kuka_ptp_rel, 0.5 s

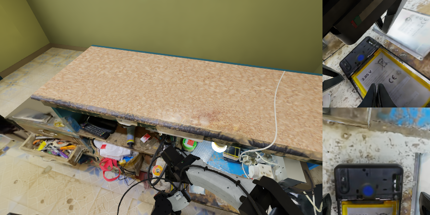R joints 23 104 61 -38 11 42, 330 -124 9, 23 -12 -97, -34 -94 3, 89. L joints -49 107 29 50 0 26, 276 -81 14, 58 -65 -49, -81 -44 -38, 4. Camera 128 22 733, 65 -18 -74, -27 -96 0

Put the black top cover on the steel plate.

R: PTP_REL {A1 0.08, A2 -0.24, A3 -0.24, A4 0.25, A5 0.15, A6 -0.32}
R: GRIP(88.2)
L: PTP_REL {A1 0.03, A2 -0.01, A3 0.12, A4 -0.14, A5 0.01, A6 -0.02}
L: GRIP(3.4)
